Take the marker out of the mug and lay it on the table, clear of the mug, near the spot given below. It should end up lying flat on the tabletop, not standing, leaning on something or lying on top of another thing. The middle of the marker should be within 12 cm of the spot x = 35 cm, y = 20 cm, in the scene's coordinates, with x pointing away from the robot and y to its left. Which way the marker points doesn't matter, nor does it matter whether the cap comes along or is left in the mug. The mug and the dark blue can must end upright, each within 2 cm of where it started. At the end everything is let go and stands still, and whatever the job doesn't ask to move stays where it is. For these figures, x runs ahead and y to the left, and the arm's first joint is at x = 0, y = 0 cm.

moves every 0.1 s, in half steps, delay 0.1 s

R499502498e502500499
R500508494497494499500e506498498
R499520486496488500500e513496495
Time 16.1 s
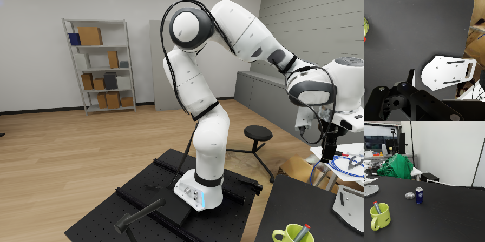C525 R633597381524596517554473580088e508494399

R499532475493480498500e522494491
R496546463492474497500e532490487
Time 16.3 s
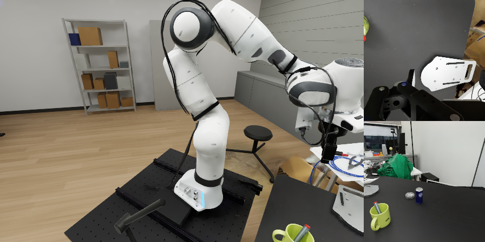C525 R632598381523596517551474582088e509494398

R494558453490468497500e541490484
R490568444488462496500e549488483
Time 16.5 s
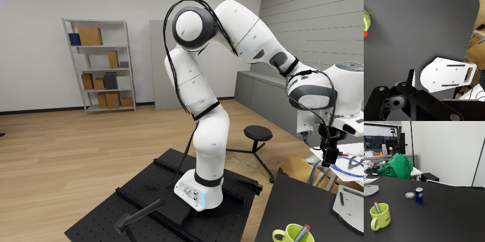C525 R632603377522596516542476587088e512493397

R487574441486458497500e554488479
R484580438484454498500e558490477
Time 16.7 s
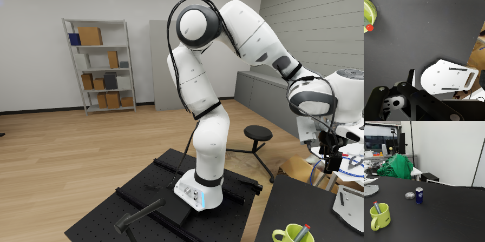C525 R631607374521596515535478591088e515492396

R479584435484450498500e561490474
R473586433484446498500e564492472
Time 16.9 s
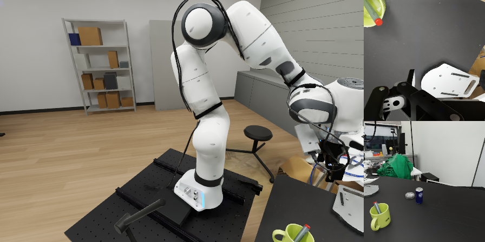C525 R630613370520597514523481595088e519491395

R467588433482446498500e564494470
R463586435482446498500e564496470
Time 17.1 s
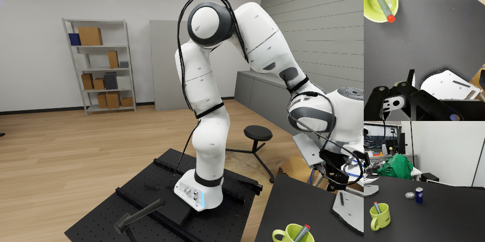C525 R627620366518597513510485598088e524491393

R460584438483446500500e563498469
R457580440483446500500e559500470
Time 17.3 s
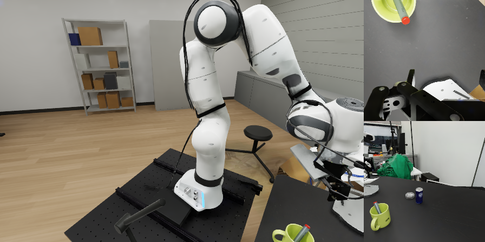C525 R623628361516598511493490599088e529491390

R454576443485448500500e557502469
R453570448486450501500e553504470
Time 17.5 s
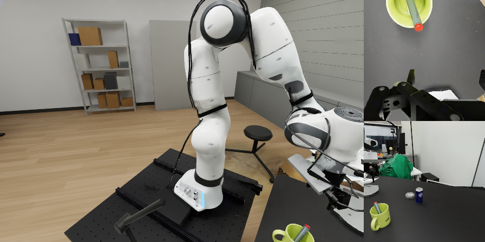C525 R620633357514599509480494598088e533491388

R456562453487454501500e547504473
R460554460488460503500e542504477
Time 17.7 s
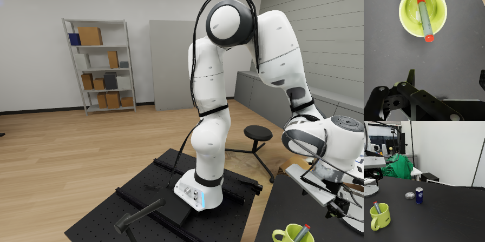C525 R617638354512599508469496595088e537491386

R464544465490466502500e533504480
R472534472492474501500e526504483
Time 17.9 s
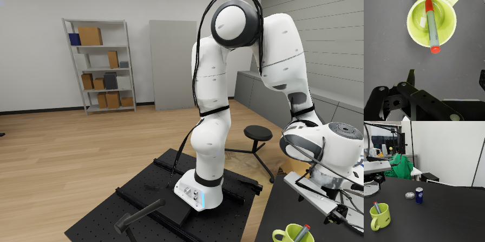C525 R615641353511599507463497593088e539491385

R480522478494482500500e515502490
R489510483495488498500e506502493
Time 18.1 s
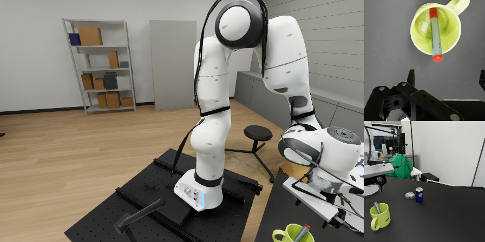C525 R613643352510599507457498590088e541492383

R492502486497494497500
R496498489
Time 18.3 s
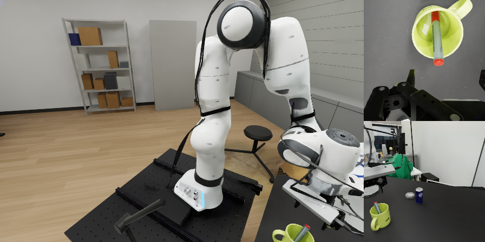C525 R613644351510599507456498590088e542492383

R497498493
R498498494
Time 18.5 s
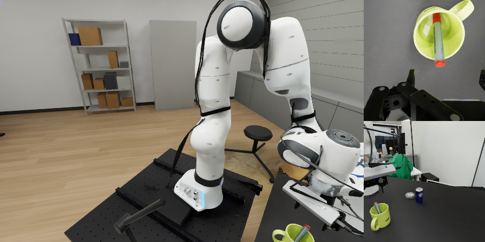C525 R612644351510599507456498590088e542492383

R498498494
R499498496
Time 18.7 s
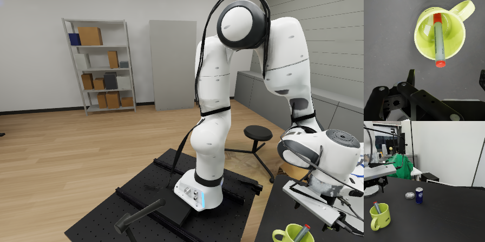C525 R612644350510599506456499590088e542492383

hold
hold
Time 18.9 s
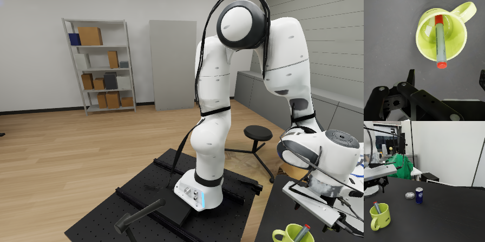C525 R612644350511599506456500590088e542492383

R501498504
hold
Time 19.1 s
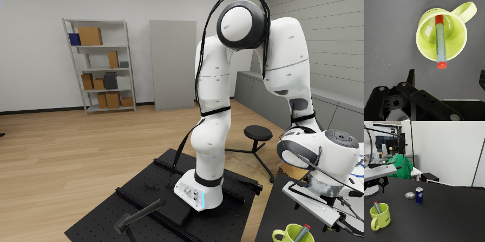C525 R612644350511599506455500590088e542492383

hold
hold
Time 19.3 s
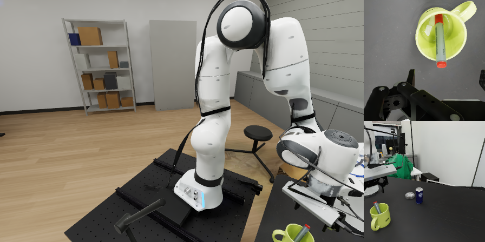C525 R612644350511599506456500590088e542492383

hold
R500516500500500500460
